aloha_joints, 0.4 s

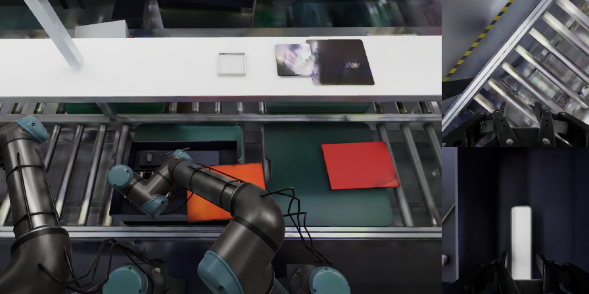R joints 143 -54 87 -128 -96 -37, 341 321 47, 14 0 -99, -99 0 -14, 55. L joints 122 -88 98 -100 -90 82, 350 680 266, 0 0 -100, 77 64 0, 54. Camera -6 0 1153, 45 2 -89, 1 -100 -2
[2.135, -1.538, 1.713, -1.744, -1.567, 1.439, 0.62, 2.497, -0.934, 1.516, -2.234, -1.684, -0.654, 0.62]

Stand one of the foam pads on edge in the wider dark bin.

[2.135, -1.538, 1.713, -1.744, -1.567, 1.439, 0.62, 2.501, -0.959, 1.505, -2.197, -1.686, -0.651, 0.62]
